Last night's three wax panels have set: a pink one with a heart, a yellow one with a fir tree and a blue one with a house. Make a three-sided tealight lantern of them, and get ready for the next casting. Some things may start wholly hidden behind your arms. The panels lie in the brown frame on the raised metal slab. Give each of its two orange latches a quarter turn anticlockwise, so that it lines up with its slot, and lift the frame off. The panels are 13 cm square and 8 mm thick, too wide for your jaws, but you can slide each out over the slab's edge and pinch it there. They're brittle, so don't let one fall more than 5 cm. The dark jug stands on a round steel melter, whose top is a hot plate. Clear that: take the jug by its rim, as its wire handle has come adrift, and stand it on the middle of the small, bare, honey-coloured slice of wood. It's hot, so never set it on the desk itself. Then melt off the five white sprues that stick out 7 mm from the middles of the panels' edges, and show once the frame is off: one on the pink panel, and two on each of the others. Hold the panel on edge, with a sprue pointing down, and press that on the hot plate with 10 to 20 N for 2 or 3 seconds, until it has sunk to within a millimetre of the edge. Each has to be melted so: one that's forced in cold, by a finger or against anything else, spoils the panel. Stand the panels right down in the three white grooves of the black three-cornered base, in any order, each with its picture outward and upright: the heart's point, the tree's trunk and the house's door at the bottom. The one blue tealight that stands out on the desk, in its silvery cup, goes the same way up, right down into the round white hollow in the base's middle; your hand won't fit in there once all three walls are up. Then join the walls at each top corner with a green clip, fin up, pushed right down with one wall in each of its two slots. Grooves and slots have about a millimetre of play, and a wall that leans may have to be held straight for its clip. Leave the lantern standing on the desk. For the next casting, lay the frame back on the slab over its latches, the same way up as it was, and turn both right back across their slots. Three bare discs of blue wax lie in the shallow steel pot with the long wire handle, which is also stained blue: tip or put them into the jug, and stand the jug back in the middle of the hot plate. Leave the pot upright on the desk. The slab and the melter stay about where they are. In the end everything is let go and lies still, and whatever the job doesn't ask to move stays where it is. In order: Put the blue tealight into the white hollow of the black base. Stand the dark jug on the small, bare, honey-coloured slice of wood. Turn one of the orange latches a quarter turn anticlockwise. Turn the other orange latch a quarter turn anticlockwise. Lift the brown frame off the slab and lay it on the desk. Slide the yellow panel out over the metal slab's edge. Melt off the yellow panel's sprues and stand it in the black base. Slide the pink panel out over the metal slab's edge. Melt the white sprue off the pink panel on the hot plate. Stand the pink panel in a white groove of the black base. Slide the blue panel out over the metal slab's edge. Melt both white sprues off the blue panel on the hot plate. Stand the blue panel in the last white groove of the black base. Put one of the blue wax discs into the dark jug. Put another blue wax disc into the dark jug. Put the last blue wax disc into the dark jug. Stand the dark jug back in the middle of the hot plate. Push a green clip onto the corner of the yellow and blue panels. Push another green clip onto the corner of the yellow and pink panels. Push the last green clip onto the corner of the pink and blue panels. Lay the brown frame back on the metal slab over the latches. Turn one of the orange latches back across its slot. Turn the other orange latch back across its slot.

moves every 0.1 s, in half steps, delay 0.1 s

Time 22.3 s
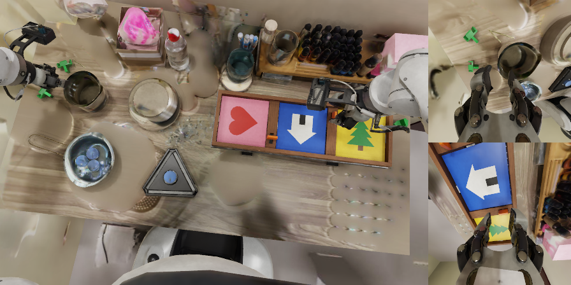C580 R574687300481598505536502593039e607588230 L394697327516597521594492465033e375620237

R433504470488566492500
R434502472490568492500e488506514
R432502472490570492500e487512517
R425506467489570494500
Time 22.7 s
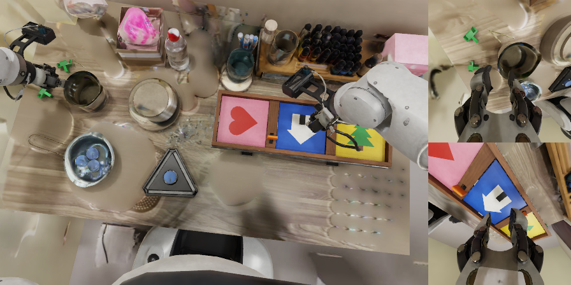C580 R561686295490599507578503562039e603586232 L394697327516597521594492465033e375620237

R427508467489568494500
R427506469489568494500
R427506471489568494500
R436506475491556496500e477538527
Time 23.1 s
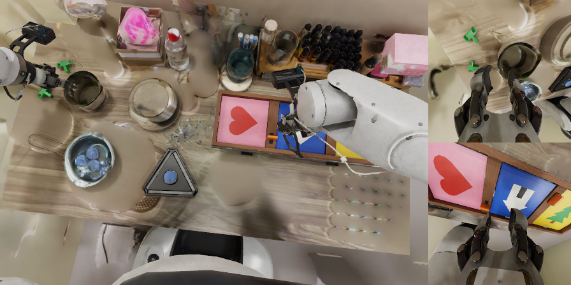C580 R547686290497600504599502513039e598588237 L394697327516597521594492465033e375620237

R449508477493544497500e482538522
R473508485496522499500
R490508492
R501506496
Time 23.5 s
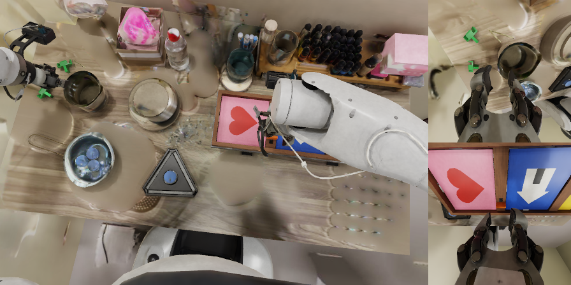C580 R538686287500600501599500488039e594593241 L394697327516597521594492465033e375620237

R503506495
R506504497
R506504497
R506504497
R504506497
R504506497
R503504495
R503504495
R504504497
R504504497
R504504497
R506524497
R506546497
R505552493
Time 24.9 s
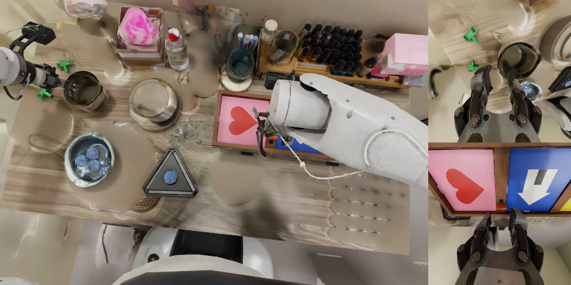C580 R538689287500600501599500488039e594594242 L394697327516597521594492465033e375620237

R503546493
R503528495496502501460e489500508
R503514495498502498460e491490506
R500500500500500500473
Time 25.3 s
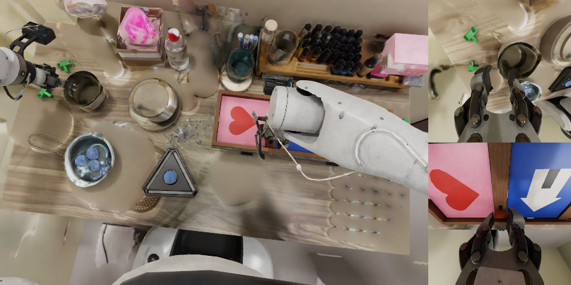C580 R538696287499600500599501487027e593597243 L394697327516597521594492465033e375620237

R500500500500500500474
R500500500500500500474
R500500500500500500474
R500500500500478500490
R500500500500456500490
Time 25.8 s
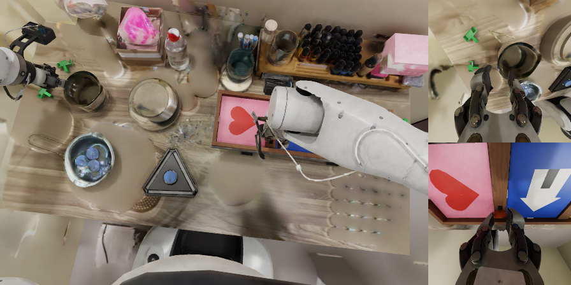C580 R538695287500600500600500490026e592596243 L394697327516597521594492465033e375620237

R500500500500444500490
R500500500500440498490
R500500500500438498490
R500500500500434500490
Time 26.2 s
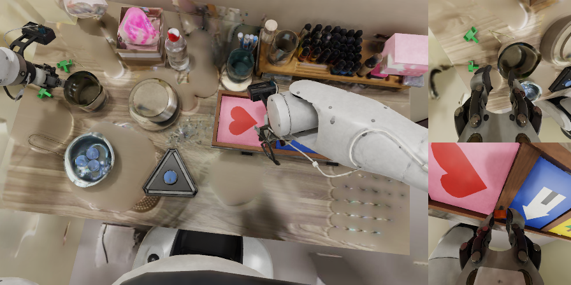C580 R538695287499600500595501531026e589590244 L394697327516597521594492465033e375620237

R500500500500432500490
R500500500502432500490e498500500
R500500500502434500490e502506500
R498502498500436500490
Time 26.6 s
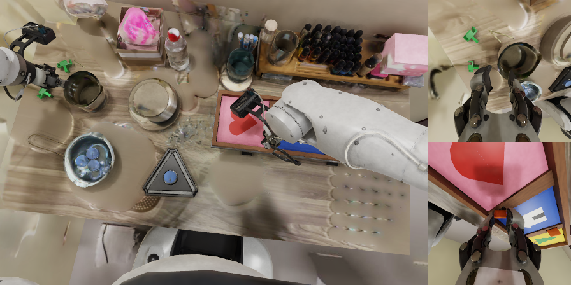C580 R538695287500600500567500574026e587588244 L394697327516597521594492465033e375620237

R498502498500438500490
R498502498500440500490
R498500498500444500490
R498500498500448500490e508512499
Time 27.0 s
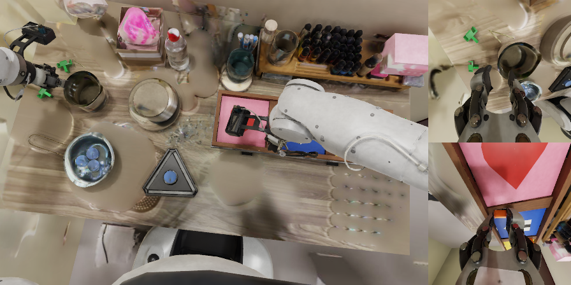C580 R539695287500600500527500596026e587587244 L394697327516597521594492465033e375620237

R498502498500472500490e510514498
hold
hold
hold
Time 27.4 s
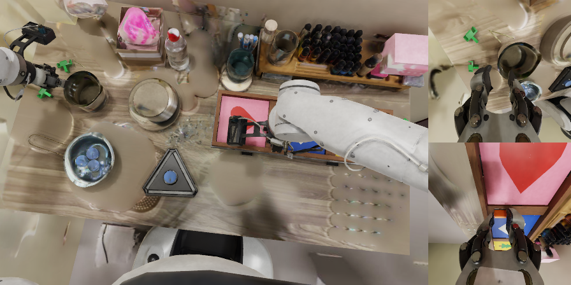C580 R539695287500600500510500599026e588588244 L394697327516597521594492465033e375620237

R498502498498500500514
R498502498498500500514
R500502498500500500512
hold
hold
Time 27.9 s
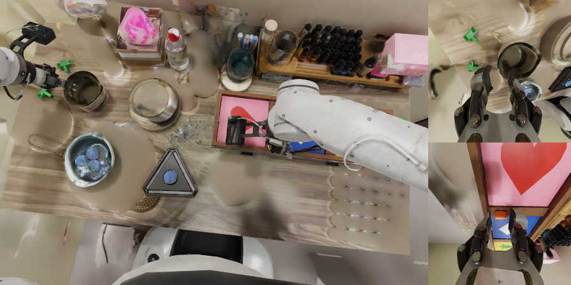C580 R538695287500600500510500600038e588588244 L394697327516597521594492465033e375620237

R504500501
R504500501
R504476501
R506450501
R518450497501500494500
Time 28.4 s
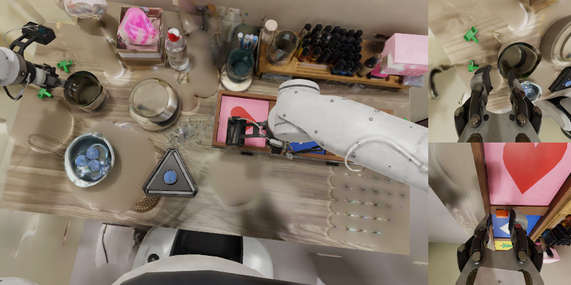C580 R538693286500600499510501600038e588587244 L394697327516597521594492465033e375620237

R531466490500502488500
R554488472498502478494
R576500459498504468494
R573504458496502468493e511498492
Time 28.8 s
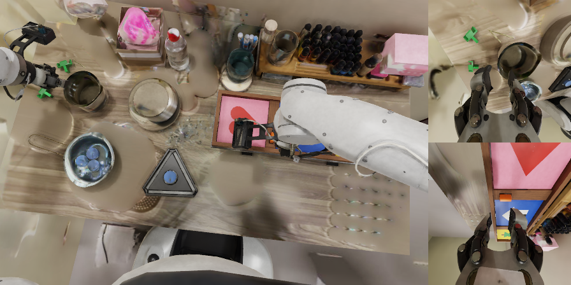C580 R545687282511599498511500599036e589582241 L394697327516597521594492465033e375620237

R560502464497502474500e509500494
R531504480500502488500
R515502491
R506498501
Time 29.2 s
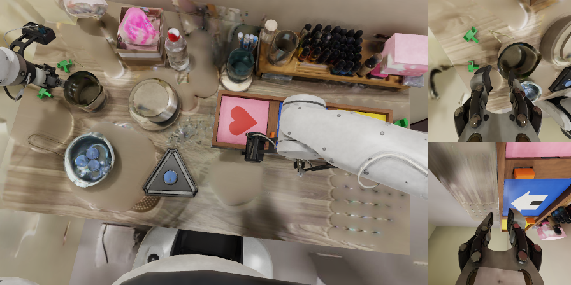C580 R554688276525597497512500599031e590581241 L394697327516597521594492465033e375620237

R506498501
R504500501
R504500501
R504500501
R504500501
R504500501
R504500501
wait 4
R506512501
R513526502
R511534496
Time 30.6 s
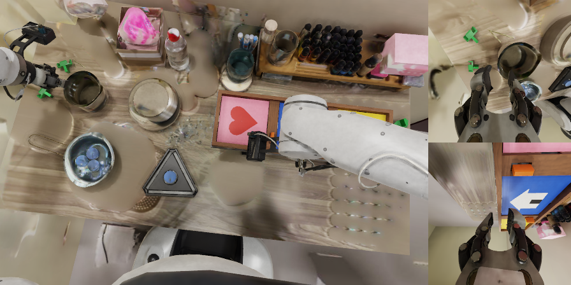C580 R556689277526597498512499599031e590582241 L394697327516597521594492465033e375620237

R509532494
R505530495
R505530495
R503520495498502500469
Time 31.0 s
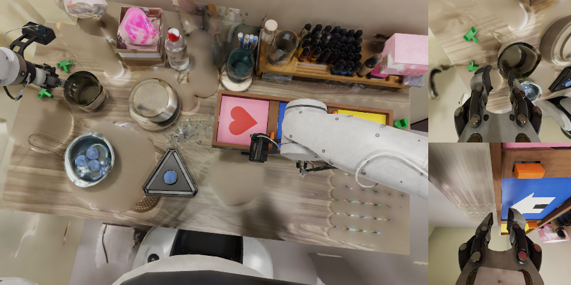C580 R558695277526597498512499599031e591585241 L394697327516597521594492465033e375620237

R499510496498502500469
R498504498498500500481
R498502498498500500490
R497502496500500500490
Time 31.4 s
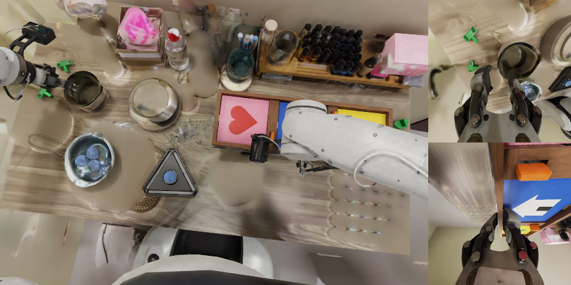C580 R558697277526597497513500599010e591586242 L394697327516597521594492465033e375620237

R497502496500498500490
R497502496
R498502498
R498502498
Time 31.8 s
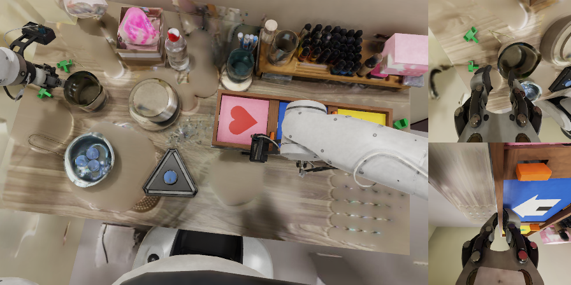C580 R558697277526596497513500599010e591586242 L394697327516597521594492465033e375620237

R497502496
R497502496
R497502496
R497502496
R498502498
R498502498
R498502498
R498502498
R498502498
R498502498
R497502496
R499500496
R499500496500502500490
R501500494
R501500494
R501500494
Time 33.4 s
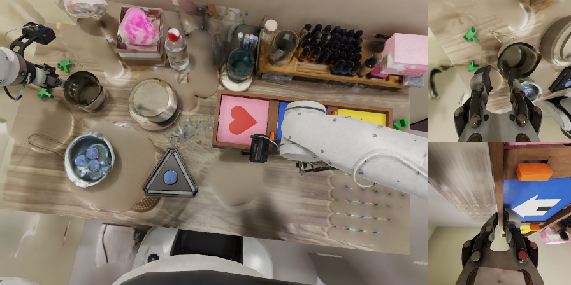C580 R558697276526596497513499599010e591586242 L394697327516597521594492465033e375620237

R501500496
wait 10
R500500502
hold
hold
R500492502
R500486502
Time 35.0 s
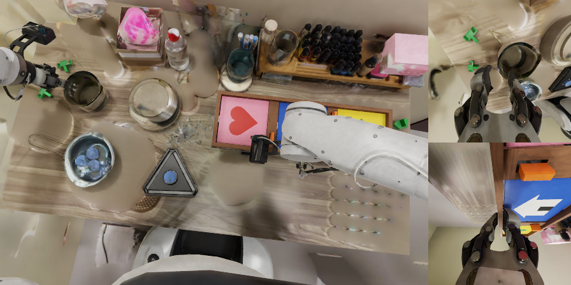C580 R558696276526597497513500599010e591586242 L394697327516597521594492465033e375620237

R501486504
R501490506
R501490506
R501490506
R501490506
R501490508
R501490508
R501492508
R501492508
R501492508
R501492508
R501492508
R501492506
R501496506
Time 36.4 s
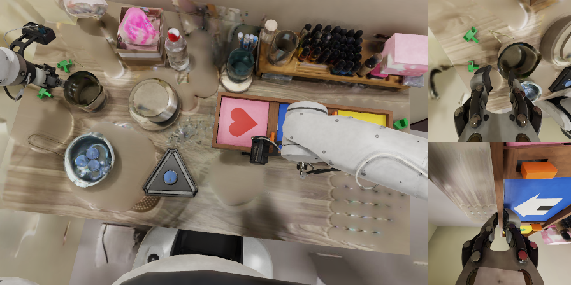C580 R558696275526597496513501599010e591585241 L394697327516597521594492465033e375620237

R499500506
R499504506
R499508506
R499506506
R496506501
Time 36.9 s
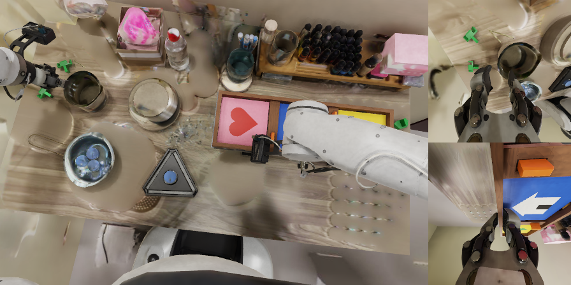C580 R559696276526596496513500599010e591585241 L394697327516597521594492465033e375620237

R496506501
R496506501
R496506501
R498504498
R498504498
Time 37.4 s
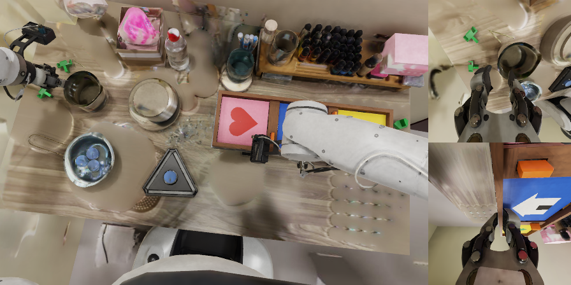C580 R559696276526596497513500599010e591586242 L394697327516597521594492465033e375620237

R498504498
R498504498
R498504498
R498504498
R498504498
R498504498
R498504498
R498504498
R498502498500502500491
R497500496
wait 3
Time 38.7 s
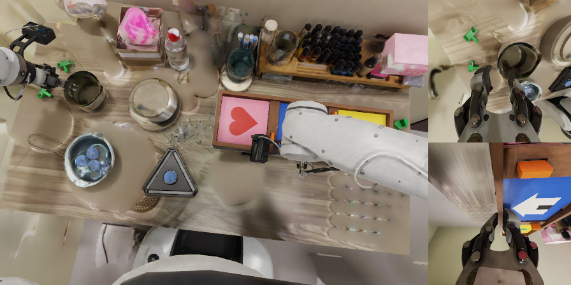C580 R559696276526596497514500599010e591586242 L394697327516597521594492465033e375620237

hold
R500500498
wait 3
R500492500
R500486500
R501488504
R501494504
hold
